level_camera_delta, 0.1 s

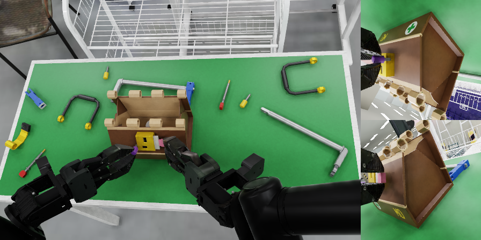R -158 761 284, -65 35 68, -9 85 -53, 16. L -246 761 271, 75 36 56, 3 -86 50, 13. Camera 915, -15 90 41, 99 16 0

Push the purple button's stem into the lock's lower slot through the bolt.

R493500501501500499484 L500500500500500500487
